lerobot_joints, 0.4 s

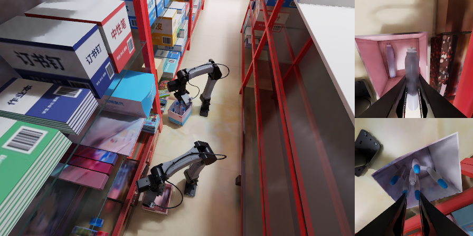R joints 34 81 76 -85 1 -105, 190 -197 176, 0 -1 -100, 66 75 -1, 27. L joints 36 74 58 -61 0 -51, 202 471 126, 17 13 -98, 99 -5 16, 22. Camera 20 654 1130, 14 -58 -80, -97 -23 0
{"right_j1.pos": 33.5, "right_j2.pos": 81.1, "right_j3.pos": 75.5, "right_j4.pos": -84.8, "right_j5.pos": 0.7, "right_j6.pos": -105.1, "right_grip.pos": 28, "left_j1.pos": 36.3, "left_j2.pos": 74.2, "left_j3.pos": 57.8, "left_j4.pos": -61.1, "left_j5.pos": -0.5, "left_j6.pos": -51.1, "left_grip.pos": 23}

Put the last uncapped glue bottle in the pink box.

{"right_j1.pos": 33.2, "right_j2.pos": 80.4, "right_j3.pos": 67.5, "right_j4.pos": -78.5, "right_j5.pos": 0.4, "right_j6.pos": -105.4, "right_grip.pos": 27, "left_j1.pos": 36.5, "left_j2.pos": 78.3, "left_j3.pos": 49.6, "left_j4.pos": -50.5, "left_j5.pos": -0.4, "left_j6.pos": -50.8, "left_grip.pos": 18}
